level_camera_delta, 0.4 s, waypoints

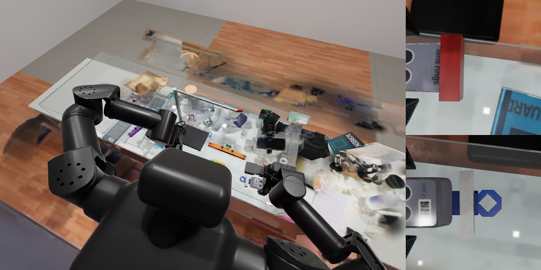R 293 878 225, -2 100 6, 28 -5 96, 72. L -143 877 382, 2 100 -5, 28 4 96, 69. Camera 894, 0 86 51, 100 0 0

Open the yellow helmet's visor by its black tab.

R501495500500500500501 L499495501500500500501
